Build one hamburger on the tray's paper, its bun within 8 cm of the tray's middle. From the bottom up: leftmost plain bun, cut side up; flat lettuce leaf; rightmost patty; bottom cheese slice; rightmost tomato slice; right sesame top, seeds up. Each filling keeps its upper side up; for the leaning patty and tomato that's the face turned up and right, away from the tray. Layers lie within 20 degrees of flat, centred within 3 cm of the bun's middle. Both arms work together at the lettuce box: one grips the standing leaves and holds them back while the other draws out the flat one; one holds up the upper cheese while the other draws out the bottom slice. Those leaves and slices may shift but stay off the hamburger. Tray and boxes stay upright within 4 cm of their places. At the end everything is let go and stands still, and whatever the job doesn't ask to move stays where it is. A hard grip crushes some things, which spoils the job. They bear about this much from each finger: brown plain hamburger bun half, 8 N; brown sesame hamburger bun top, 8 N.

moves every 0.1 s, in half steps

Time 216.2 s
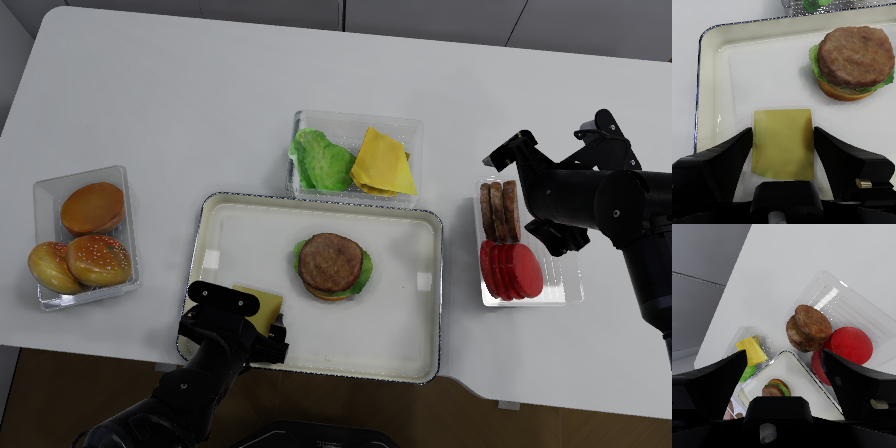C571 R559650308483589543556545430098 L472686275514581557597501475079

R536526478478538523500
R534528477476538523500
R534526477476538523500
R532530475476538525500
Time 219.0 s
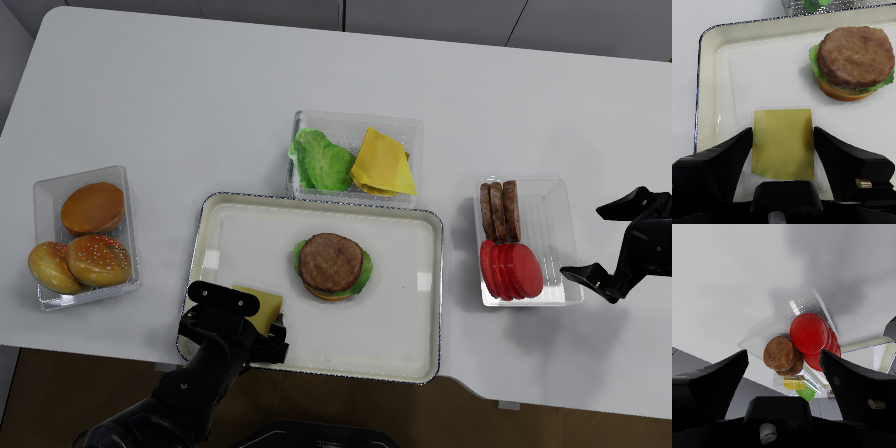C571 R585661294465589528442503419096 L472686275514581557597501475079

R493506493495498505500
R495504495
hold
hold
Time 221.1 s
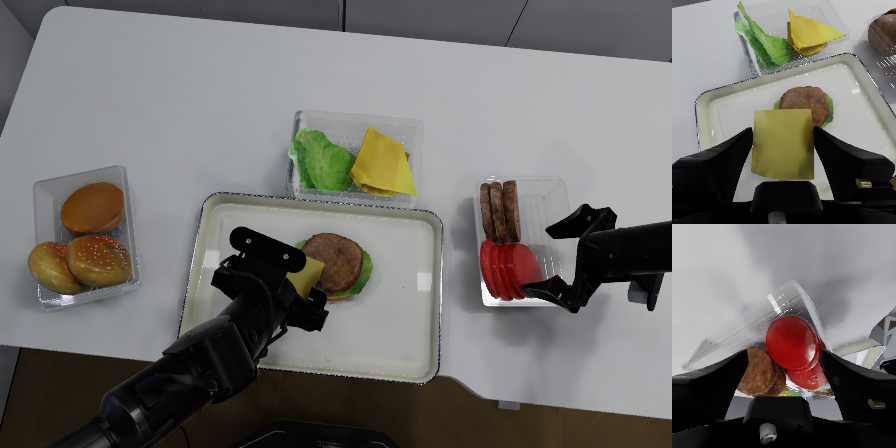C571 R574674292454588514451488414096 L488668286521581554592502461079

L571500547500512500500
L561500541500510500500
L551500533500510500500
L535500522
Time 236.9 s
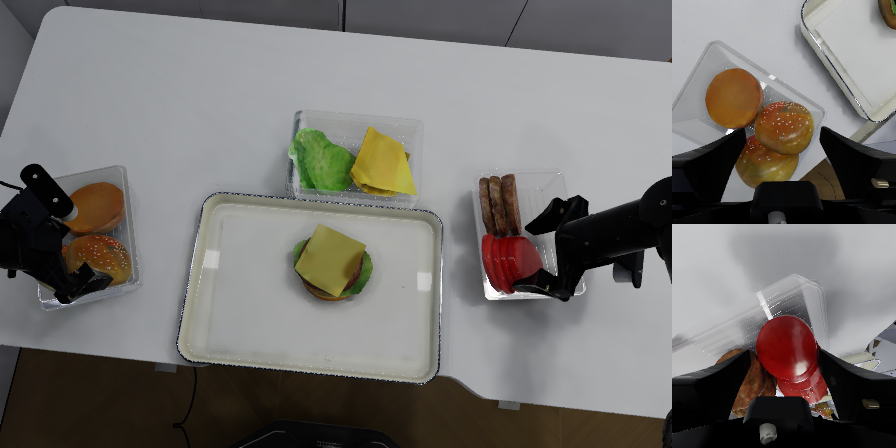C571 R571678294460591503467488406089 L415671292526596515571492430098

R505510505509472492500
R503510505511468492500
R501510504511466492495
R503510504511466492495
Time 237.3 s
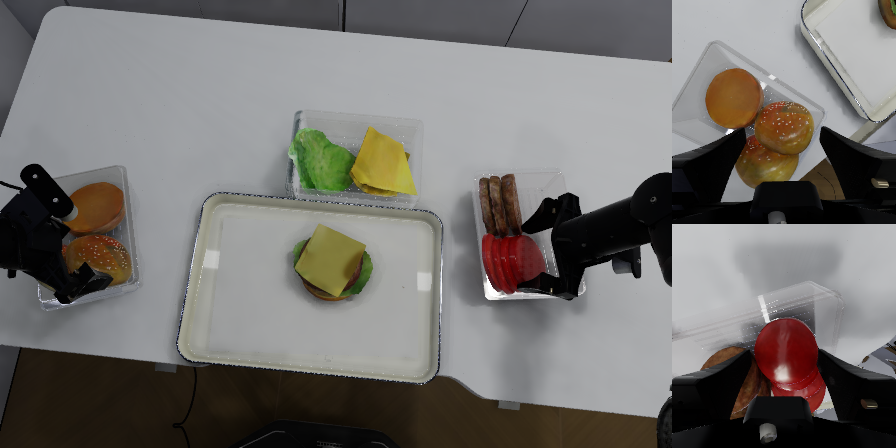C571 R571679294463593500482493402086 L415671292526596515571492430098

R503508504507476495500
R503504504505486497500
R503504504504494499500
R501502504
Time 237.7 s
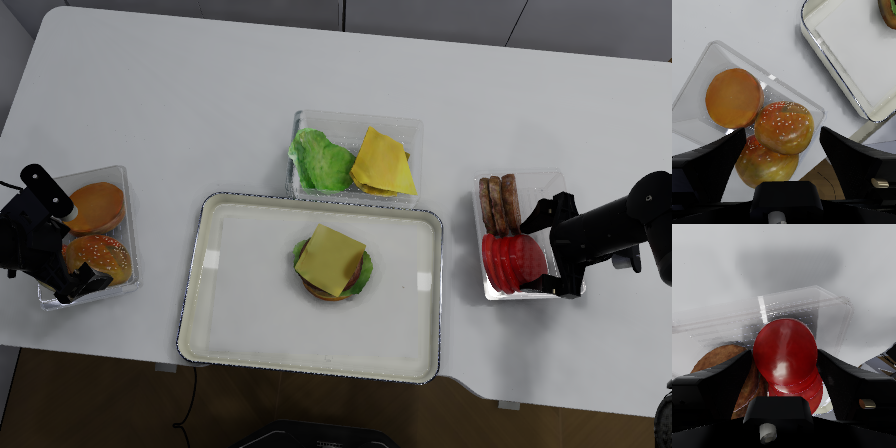C571 R572680294464593500489495401085 L415671292526596515571492430098

R501502504
R501502504
hold
hold
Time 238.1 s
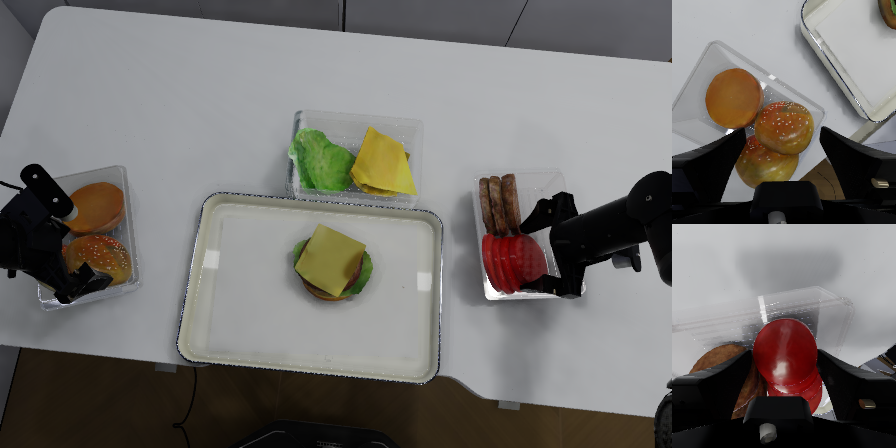C571 R572680294464593500490496401085 L415671292526596515571492430098

hold
R502504502502496500500
R504506501504492499500
R506506501504488499500
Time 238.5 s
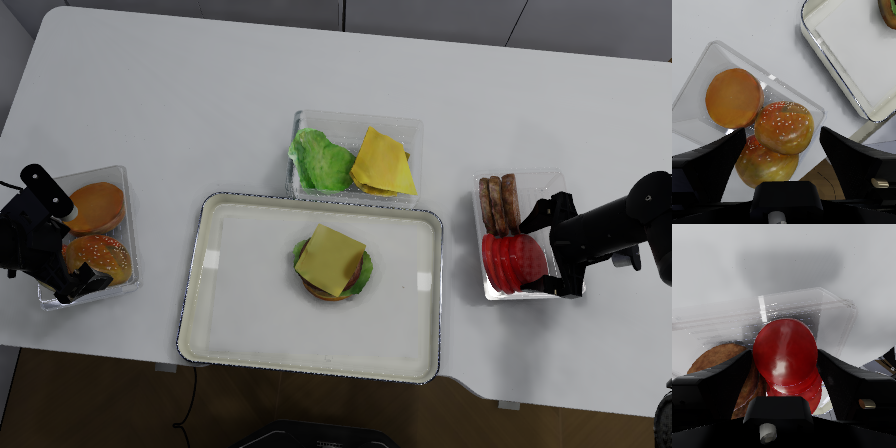C571 R572680294464593500493497400085 L415671292526596515571492430098

R508508500504488501500
R506506499502492500500
R506504499
R504502499
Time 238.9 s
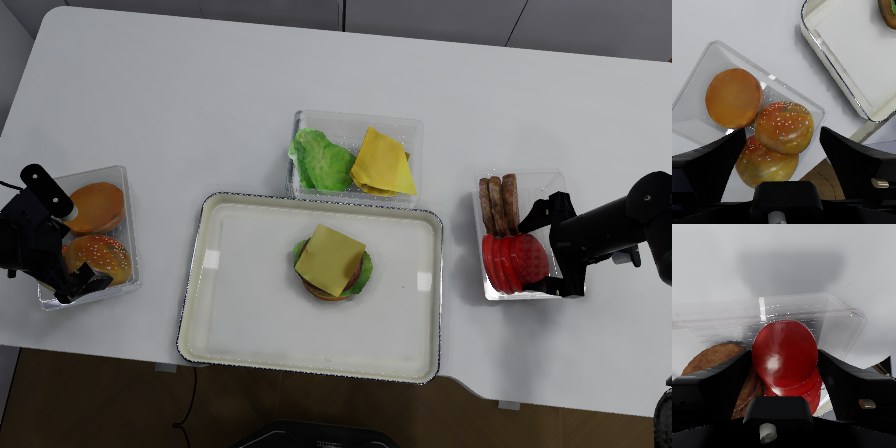C571 R572681294464593499498499400085 L415671292526596515571492430098

R504500499
R504500499
R504500499
R504500499
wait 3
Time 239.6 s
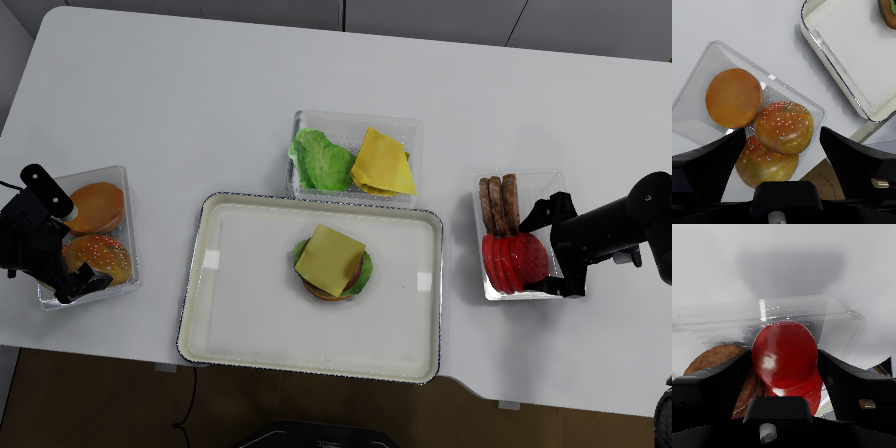C571 R572681294464593500497499400085 L415671292526596515571492430098

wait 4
R498500498500500500495
R498500498500500500495
R498500498500500502493
R498500498500500502495
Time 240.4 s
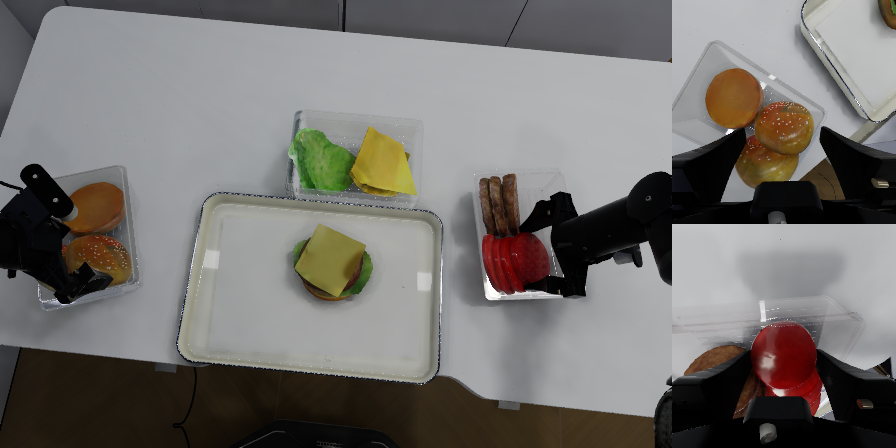C571 R573681294464593500498499400082 L415671292526596515571492430098

R498500498500500502495
R498500498500500500506
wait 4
R500490498502500500500 L503498505491498498500
R502478500506500499500 L508496509482494493500
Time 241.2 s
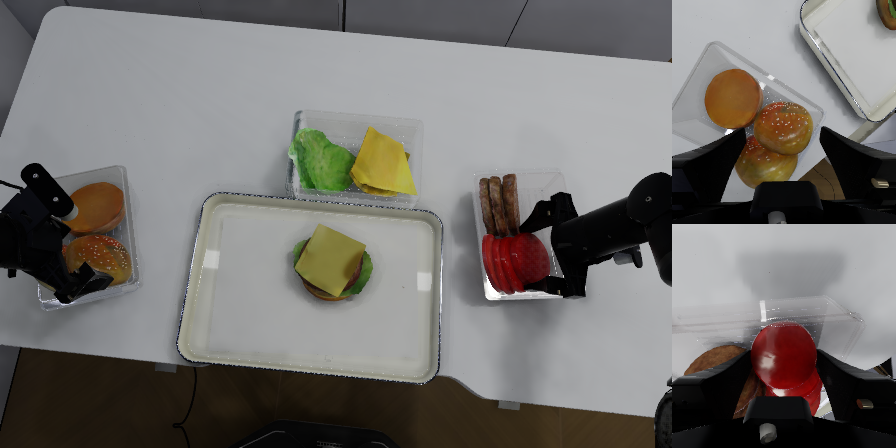C571 R573681294465594500497499400082 L416670292527595513571490430098

R504458501511500496500 L506502509483494495500
R507440505517500493500 L503512504487496496500
R508420509523500491500 L498516500494498499500
R508412509525500491500 L498516502
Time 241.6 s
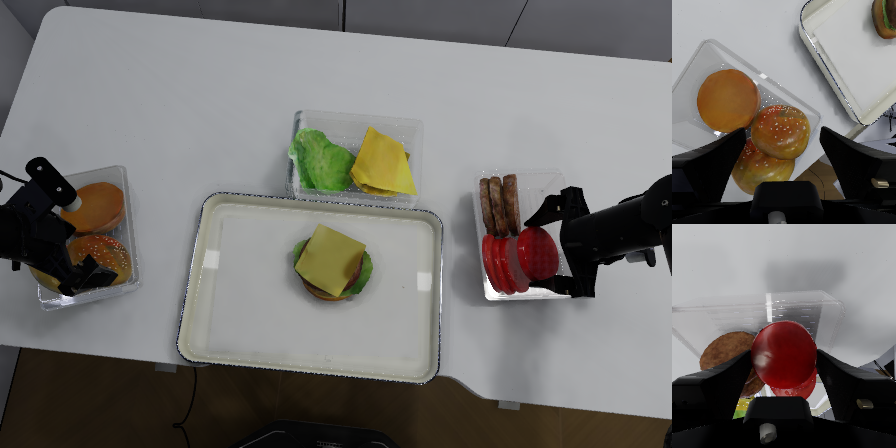C571 R573673294467594508498507400082 L417671293529595508572484433098

R505420507522500489500 L498516502
R501428506520500490500 L496516503
R499438506517500493500 L496514503
R495444507515500495500 L496512503
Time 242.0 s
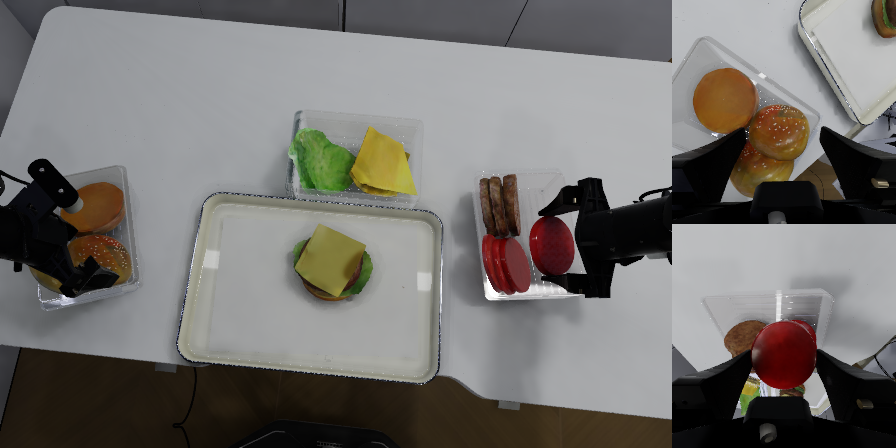C571 R574663294471594516498517401082 L417672292529595507572483433098

R493450507513500495500 L496510503
R493454507513500495500 L496510503
R493458507511500496500 L496510503
R493462507509498496500 L496508503
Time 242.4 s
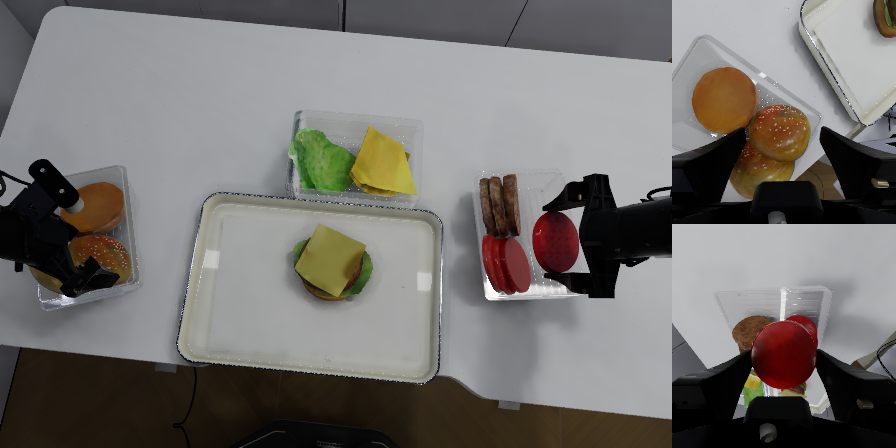C571 R573659294472594520498521402082 L417672293529595507572483433098

R493464507509498496500 L496506503
R493462507509498496500
R495462507509500496500
R495468507507500496500
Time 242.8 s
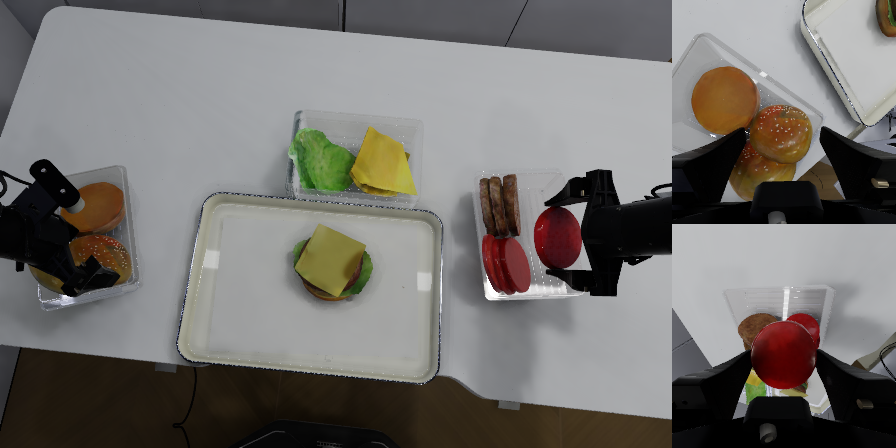C571 R573656295473594523498523403082 L417673293529595507572483433098

R497474507507500496500
R497478505505498497500
R497480505
R495480503
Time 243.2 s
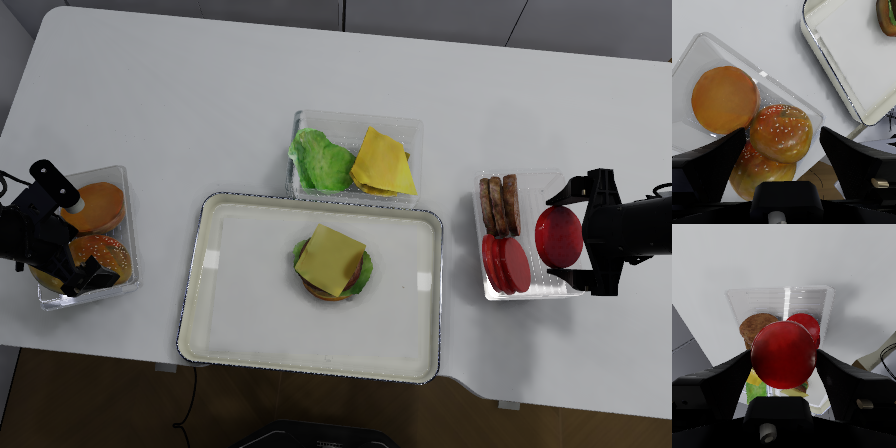C571 R573656295474594523498524403082 L417673293529595507572483433098

R495480505
R497484505
R498490502
R498496498
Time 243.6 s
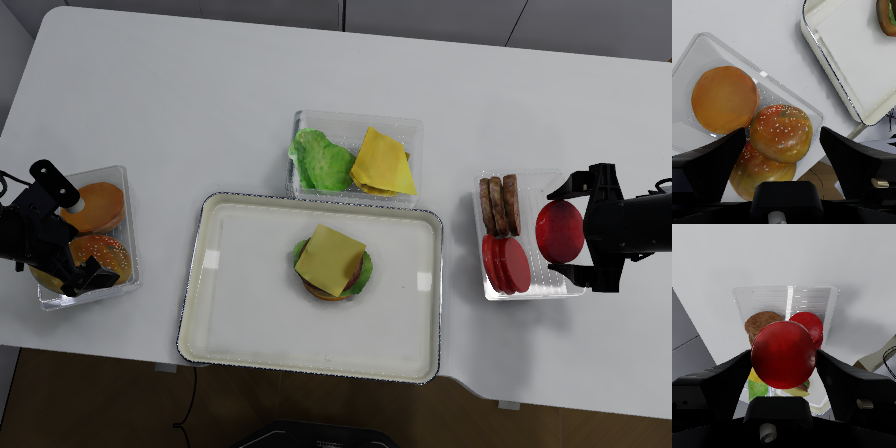C571 R572654296475593526499526404082 L417673293529595507572483433098

hold
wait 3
R488496500505486497500
R474492501511472492500
R464488501516460489500
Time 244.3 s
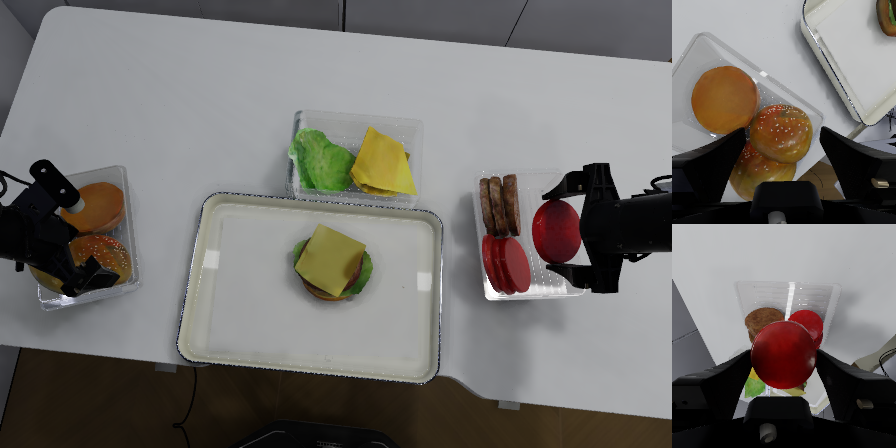C571 R570652296474593526508529405082 L417673293529595507572483433098

R459488500518454486500
R459490500520454486500
R462494504519454484500
R462494504519456484500
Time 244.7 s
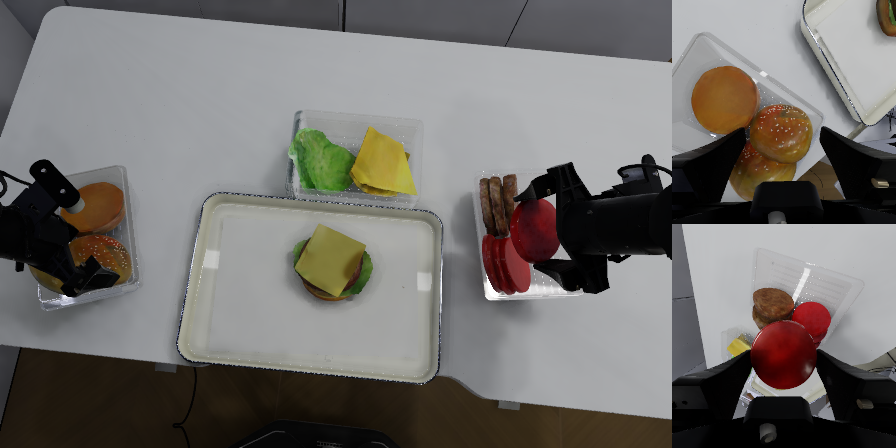C571 R563650295474592528534536413082 L417673293529595507572483433098

R462494504520456486500
R462494504520456486500
R462496505520454486500
R462498505520454486500
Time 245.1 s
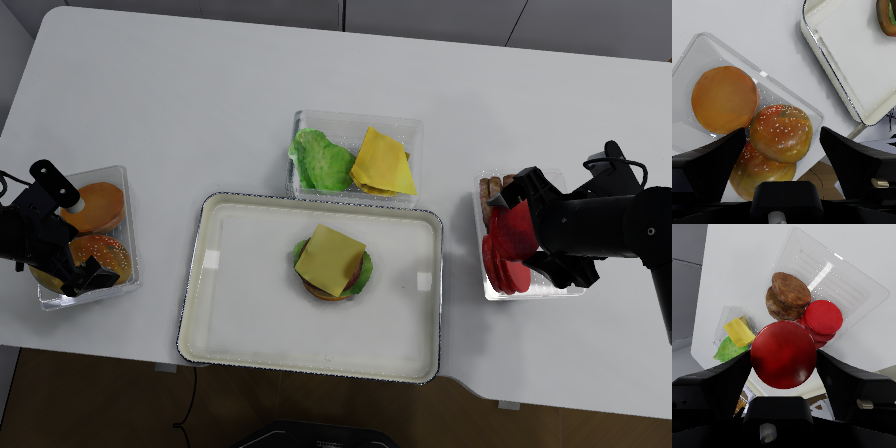C571 R556648295473591530557541429082 L417673293529595507572483433098

R462498504517454484500
R462500504517454484500
R462500504517454484500
R462500505518454486500
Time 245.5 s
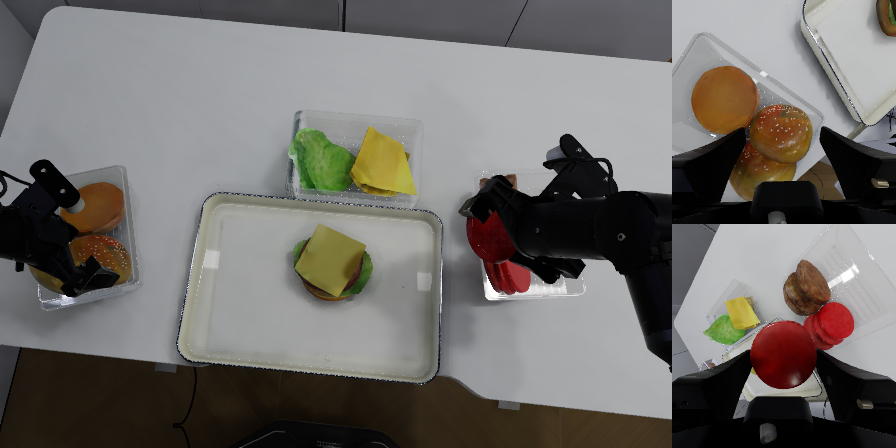C571 R549648295471591530576541449082 L417673293529595507572483433098

R462500505520454486500
R462502505520454486500
R463502507518454486500
R462506505518452486500
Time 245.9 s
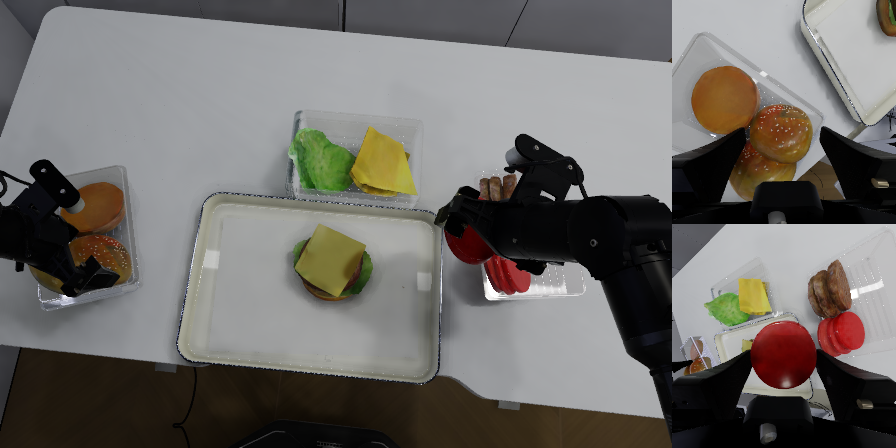C571 R543648294470591530589538474082 L417673293529595507572483433098

R462508505515452485500
R461508508515452485500
R459512510515454485500
R459514510515454485500
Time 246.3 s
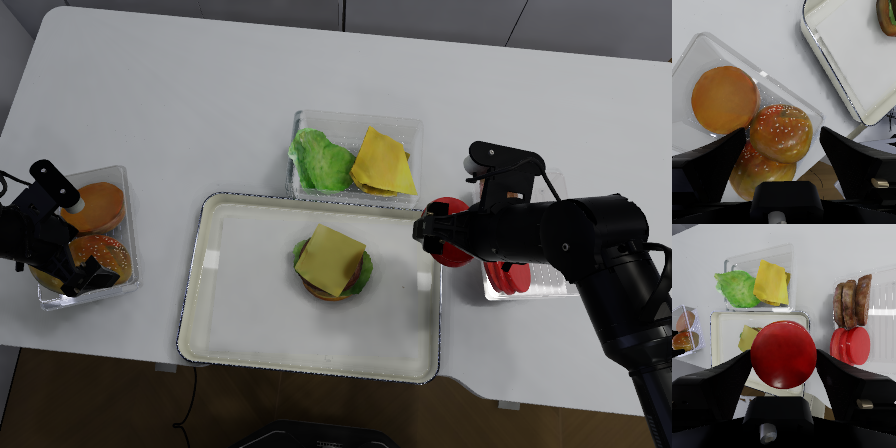C571 R537648294469591529594533498082 L417673293529595507572483433098

R459516510515454485500
R461514510516454487500
R461514510516452487500
R459514510513452485500
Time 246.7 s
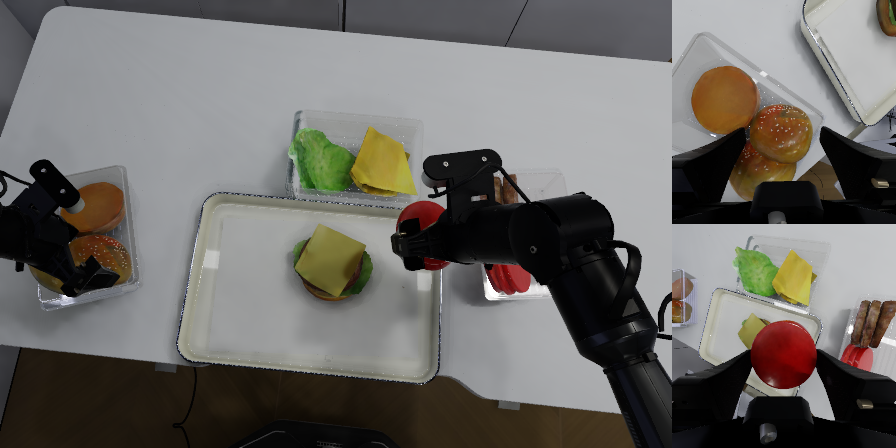C571 R530649293468591526593524529082 L417673293529595507572483433098

R457514511515452485500
R459516510513454485500
R460518506513454485500
R460518506513452485500
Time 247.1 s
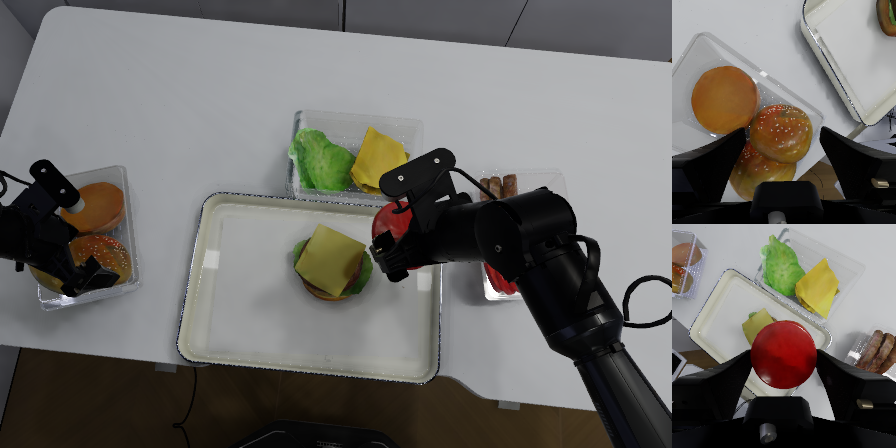C571 R523650293468592524583515553082 L417673293529595507572483433098

R460518506511452485500
R458520506511454485500
R458522504509454486500
R458528502507456484500
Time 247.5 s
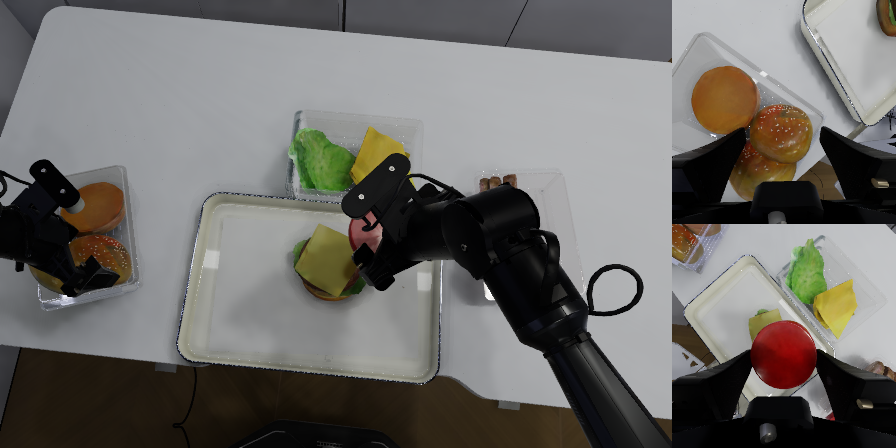C571 R516652294469592522568505574082 L417673293529596507572483433098

R455532501505458485500
R453542501501462485500
R451552502499466486500
R453562501492476489500
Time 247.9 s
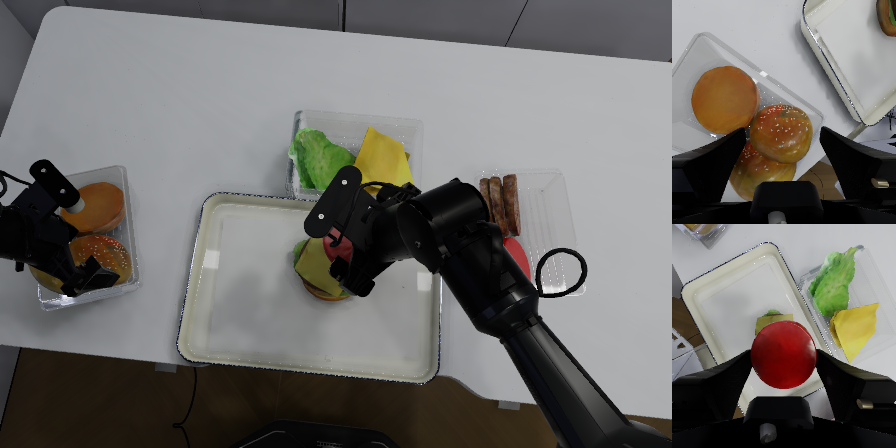C571 R508657293471594517551500586082 L417673293529596507572483433098

R460566502488486492500
R468560502489492494500
R474552501489496494500
R482536502493498497500
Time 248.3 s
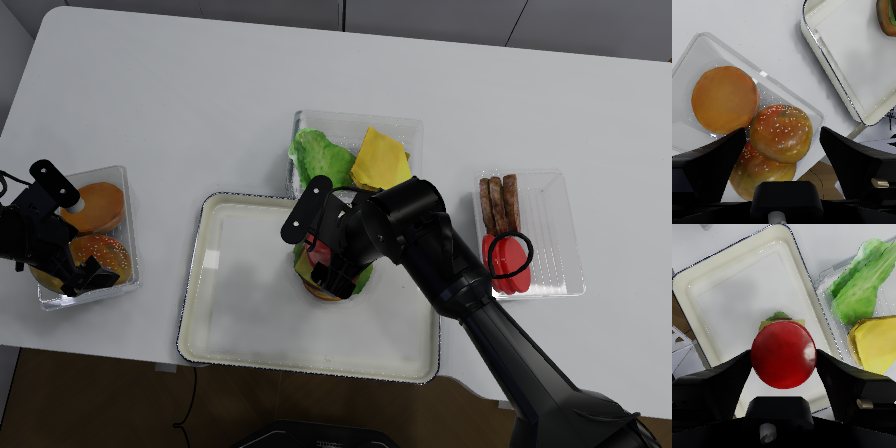C571 R503665293474596510547503588082 L417673293529596507572483433098

R488532502
R492532502496500499500
R493534504
R493534504
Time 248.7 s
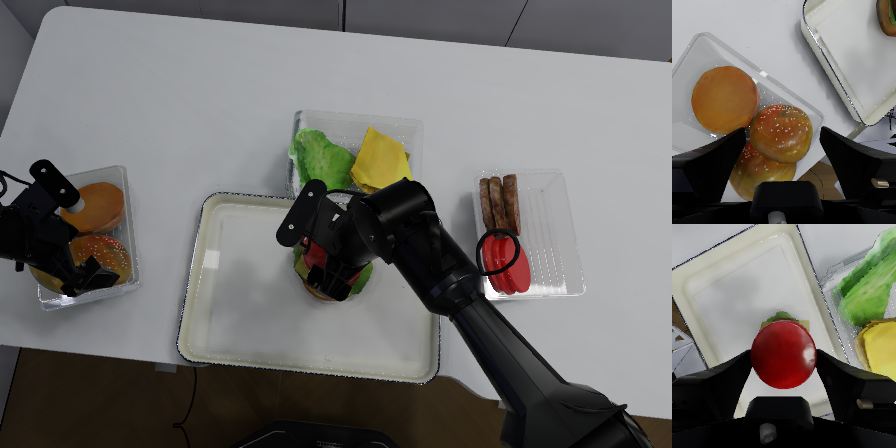C571 R502668293475596508546504589082 L417673293529596507572483433098

R495532505
R497534505
R497536505
R498534502
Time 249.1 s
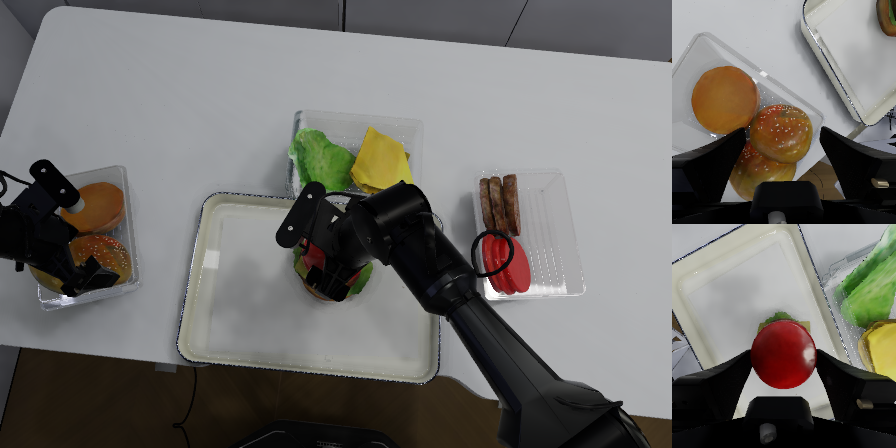C571 R502671293475596509547504588082 L417673293529596507572483433098

R498528502
R496522503
R496520503
R496518503
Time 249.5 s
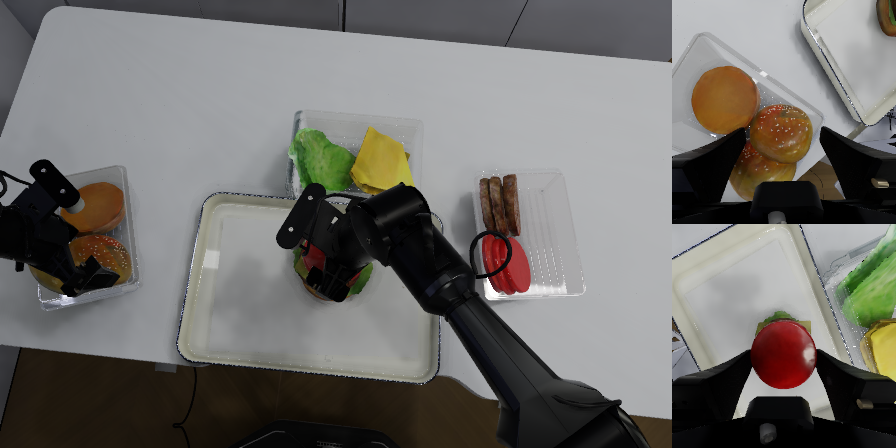C571 R502672293475596509547504588082 L417673293529596507572483433098

R496518503
R498516500
R498510498
R498504498
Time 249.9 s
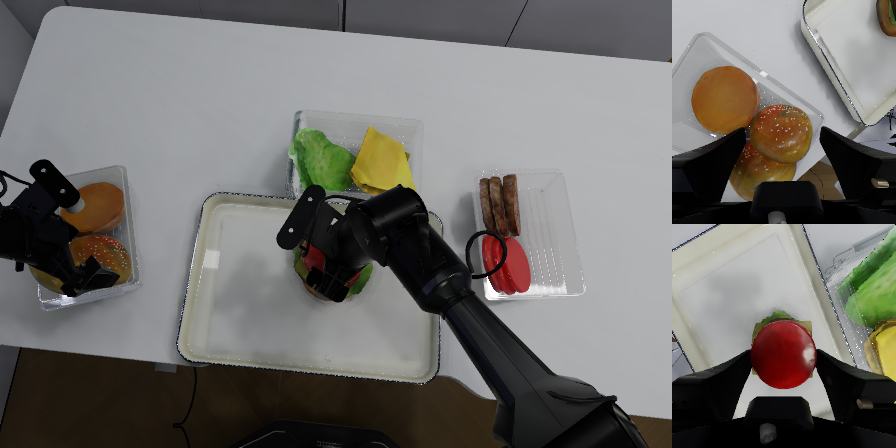C571 R502674293476597508547504588082 L417673293529596507572483433098

hold
hold
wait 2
R500504500500500500490 L498502498498500500495
R500508500 L495504497498500500495
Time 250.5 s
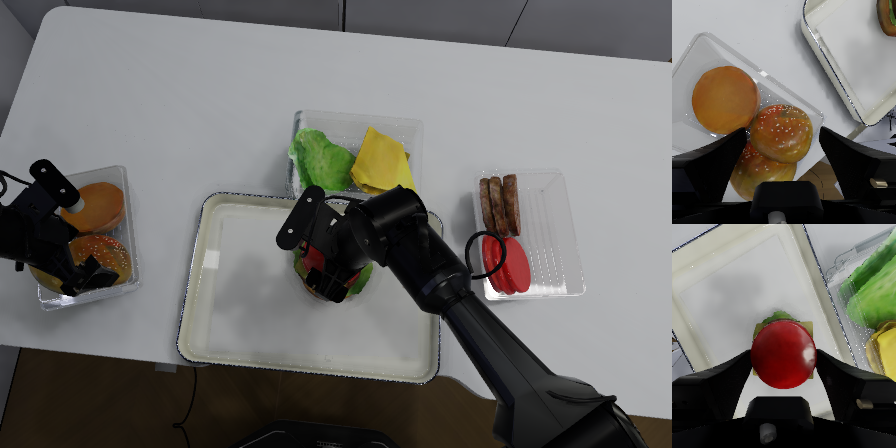C571 R502674293475597508547504588082 L417673293529596507572483433095

R500508500500500500516 L495504497
R500506500500500500516 L496502499
R500504500500500500510 L496502499
hold
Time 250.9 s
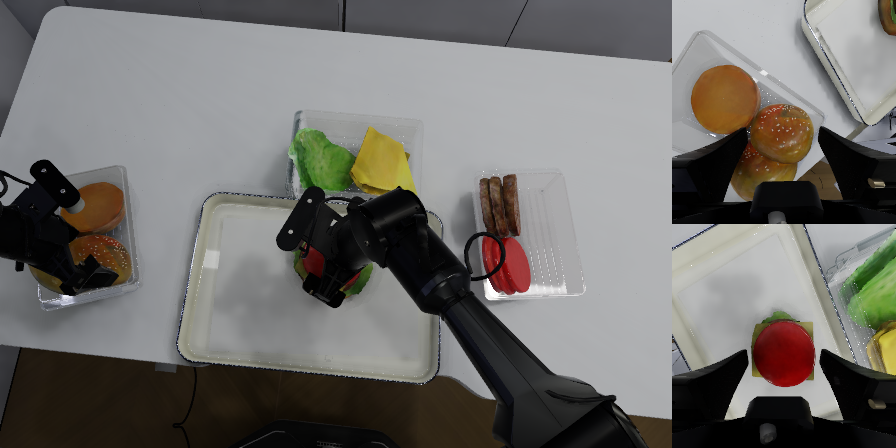C571 R502675293475596509547504588096 L416673293529596506572483433094

R504478497 L498506498
R506452499 L500508498
R518430488503502504500 L500512498
R529414482506506509500 L501514496
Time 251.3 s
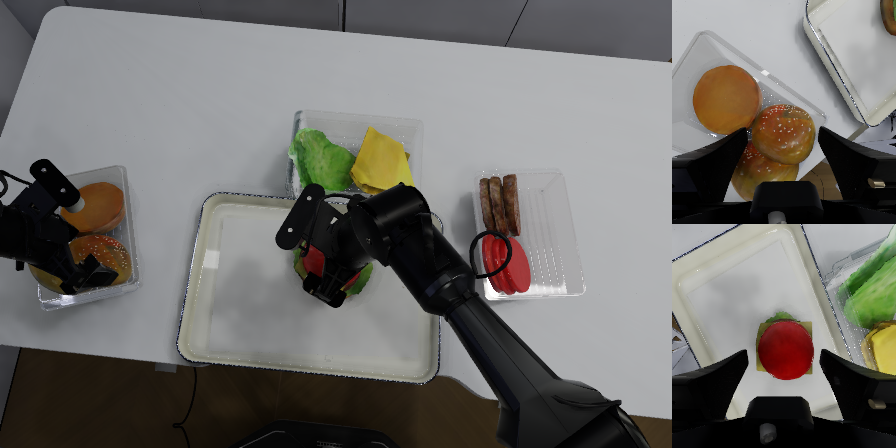C571 R502671293475596508546505589096 L416674293528596507572484433094

R531424484508508511500 L500514492
R542436475511510516500 L502514491
R553444467514512520500 L502514491
R549450470514510520500 L502514491
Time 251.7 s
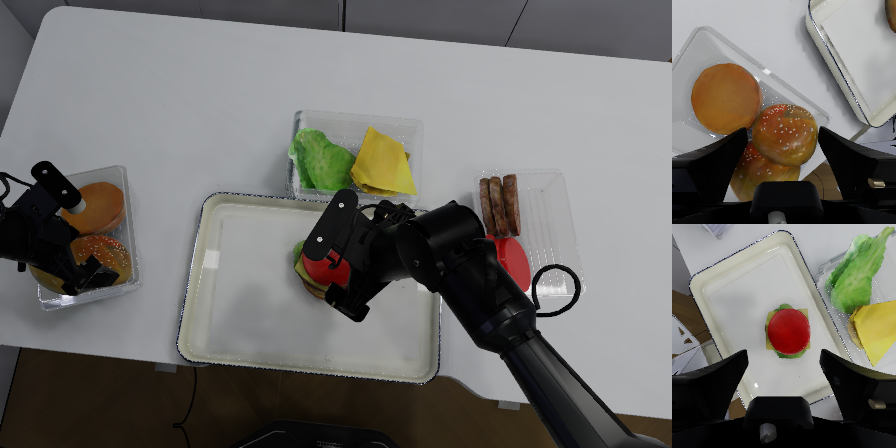C571 R509660287467593515550504586096 L416675293528596507573484434094

R551452469519512523500 L502512491
R558458464519514525500 L502510491
R553466467519512523500 L502508491
R555464467519512523500 L505508493
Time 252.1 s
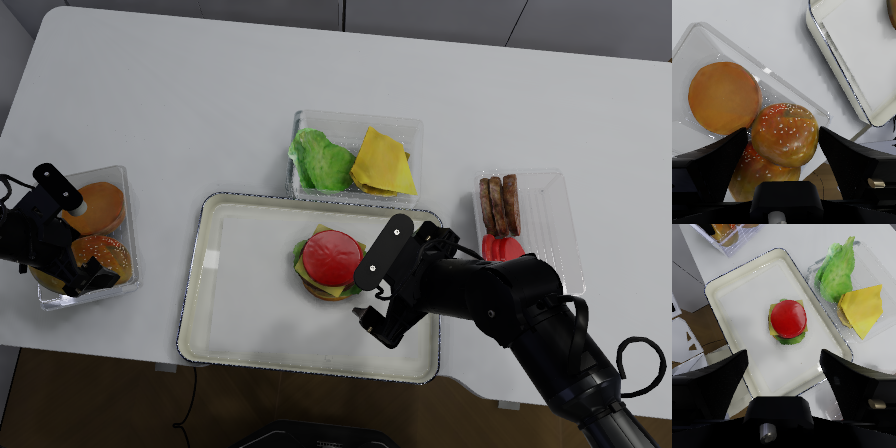C571 R517655280457587525555503583096 L416676293528596507573484433094

R553464467519512523500 L503506495
R553466467519512523500 L504502497
R535474479515508515500 L502502498
R527478484513506512500
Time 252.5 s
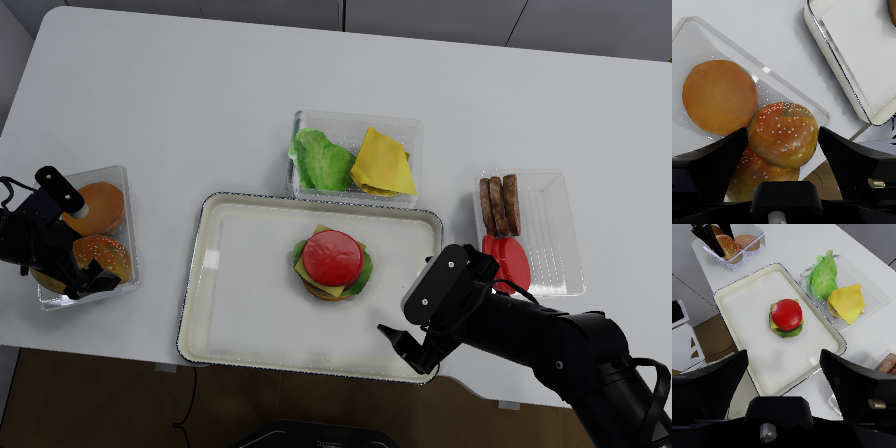C571 R524651275450579534559503580096 L416677292528596506572483433094

R525480485511506512500
R527480484510506510500
R524480487510506510500
R520482490508506509500
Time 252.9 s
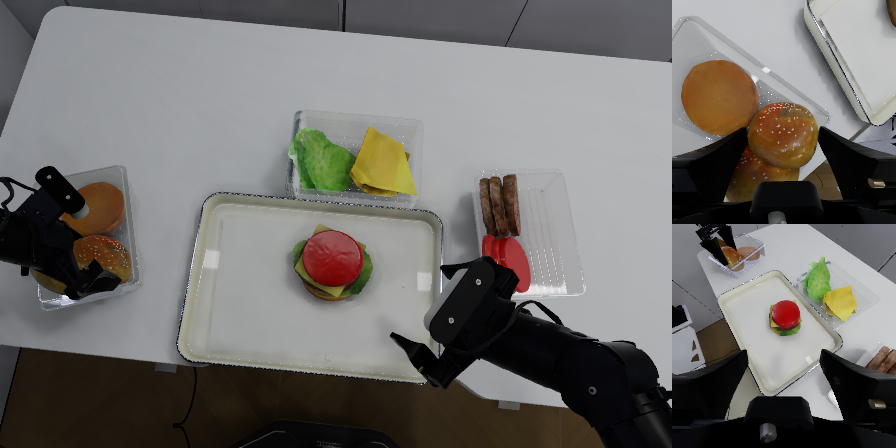C571 R528649272446575539561503579096 L416677292528596506572483433094

R518484490507504507500
R516486491507504507500
R516486491505504507500
R516486491505504507500
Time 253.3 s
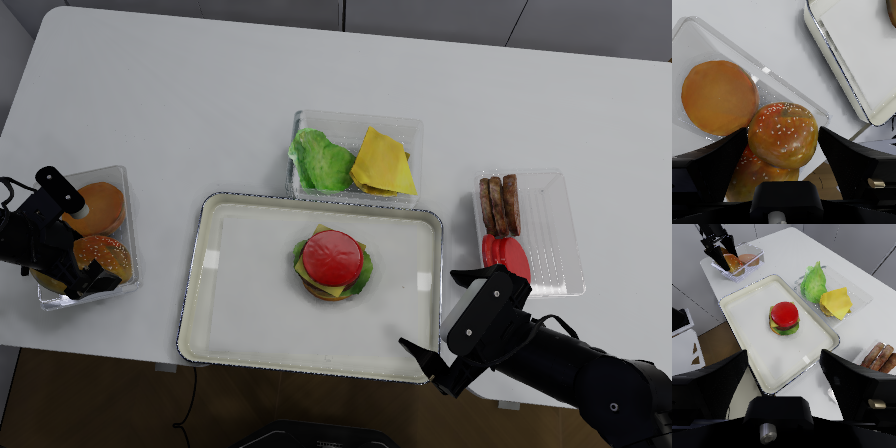C571 R530648271444572542563503578096 L416677292528596506572483433094

R513488495505504505500
R507492496
R504492497
R504492499
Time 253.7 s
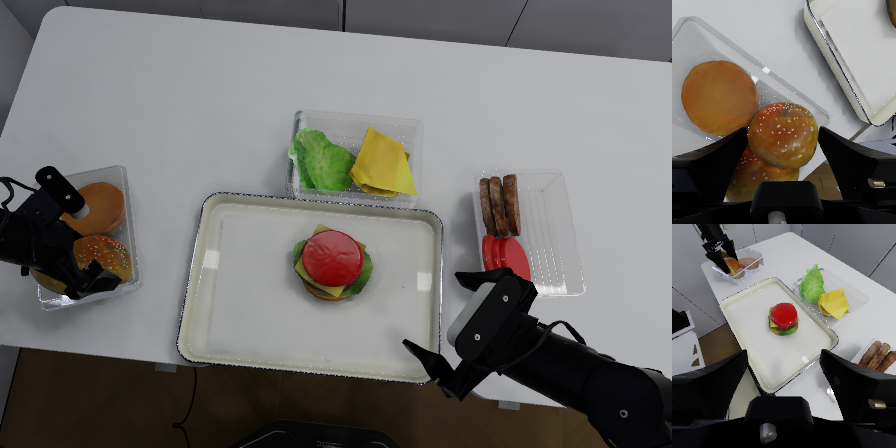C571 R531647270444571543563503577096 L416677292528596506572483433094

R504492499
R504492499
R504494499
hold
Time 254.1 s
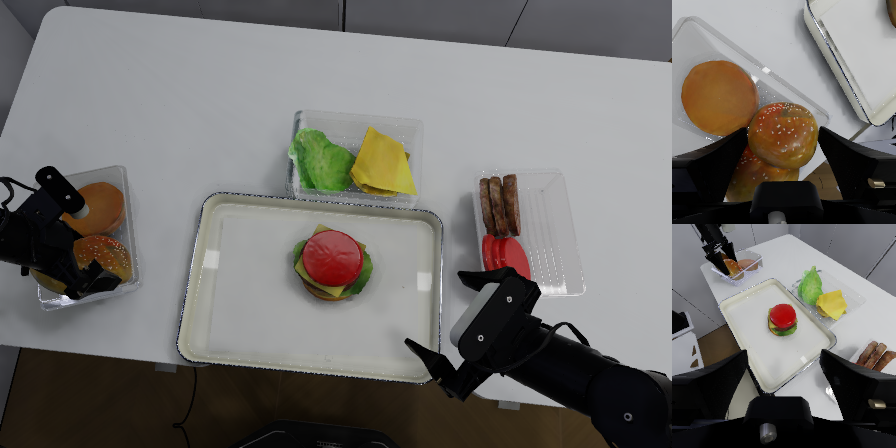C571 R532646270444570544564502577096 L416677292528596506572483433094

hold
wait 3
L500498500
L500498500500500500495
L500498500500500500495
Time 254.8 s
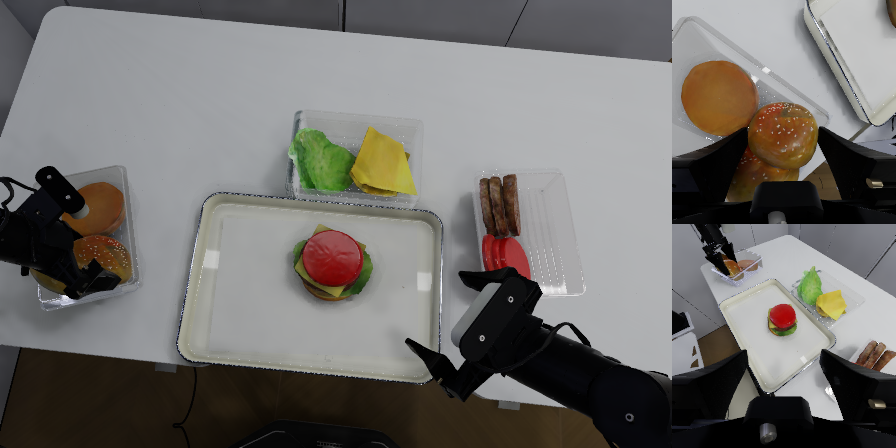C571 R532646270444570544564503577096 L416677292528596506572483433091

L500498502502500500495
hold
L500498502500500500495
hold
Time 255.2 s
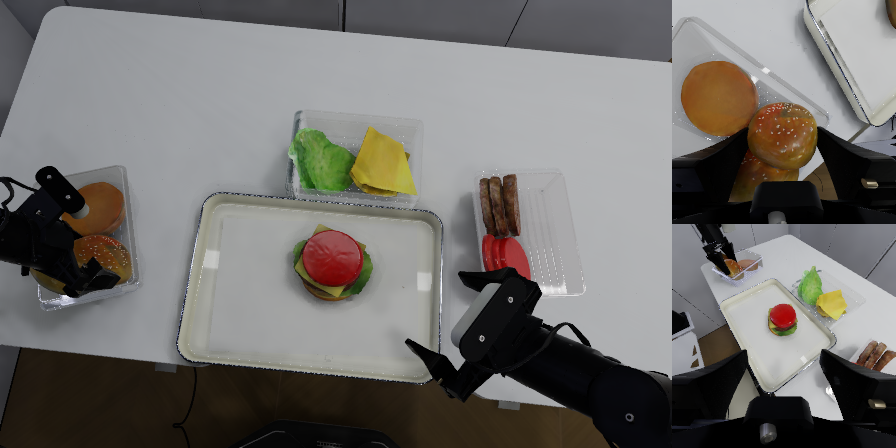C571 R532646270444570544564503577096 L417677292529596506572483433085

L500498500500502500495
L498498502502500502495
L498498502
hold
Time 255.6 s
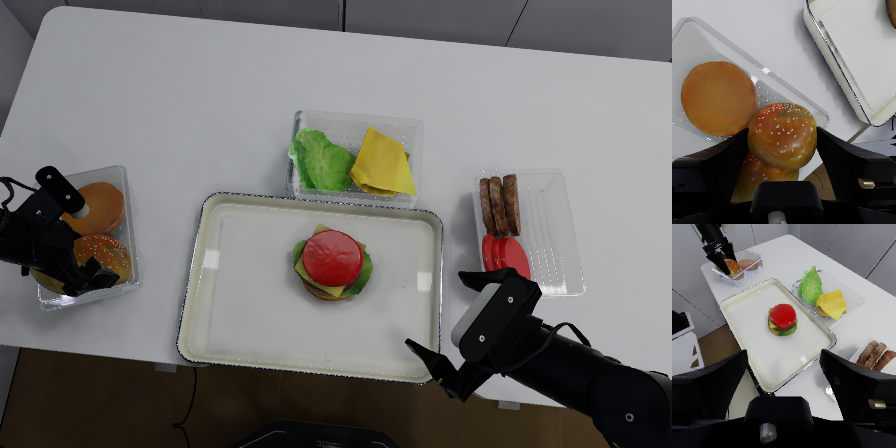C571 R532646270444570544564503577096 L416676292529596506572483433082

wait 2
L500492500
L500486500
L502480500
L502476502
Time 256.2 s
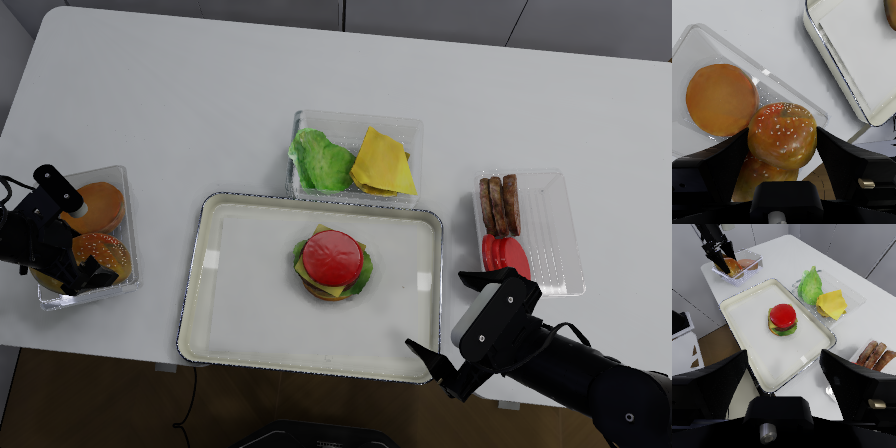C571 R532646270444570544564503577096 L416675292528596507572484433082

L502468502504500501500
L502466500506500501500
L502464500508500500500
L502464500510500500500
